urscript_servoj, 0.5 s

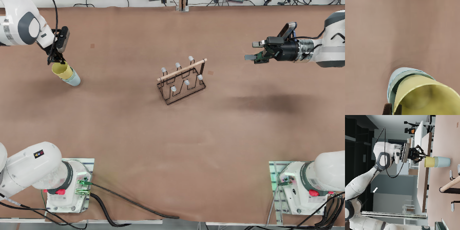R joints -6 5 6 -139 90 91 -59, 453 -248 321, 0 100 0, 7 0 -100, 85. L joints 32 11 -26 -124 6 128 92, 526 583 157, -10 0 -100, -99 1 10, 3. Camera -45 25 1040, 32 3 -95, 0 -100 -3
servoj([-0.0993, 0.0818, 0.1004, -2.4282, 1.5651, 1.5847, -1.0259]) # right
rq_move(0) # right
servoj([0.5532, 0.1898, -0.4531, -2.1590, 0.1091, 2.2424, 1.6005]) # left
rq_move(246) # left

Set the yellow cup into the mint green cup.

rq_move(1) # right
servoj([0.5415, 0.2771, -0.4387, -2.1535, 0.1612, 2.3168, 1.5562]) # left
rq_move(255) # left
